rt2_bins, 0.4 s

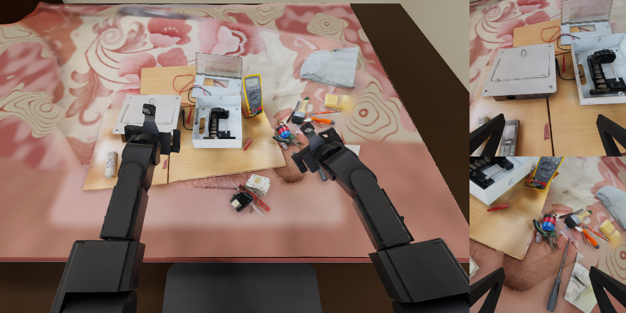R 573 -200 203, 75 13 -65, 47 -80 38, 94. L 605 262 231, 83 8 -55, 0 -99 -16, 99. Base. Camera 218 27 751, 50 0 -87, 0 -100 0

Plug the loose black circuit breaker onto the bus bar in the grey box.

0 106 155 109 105 149 175 17 128 128 128 128 128 128 2 128 128 128
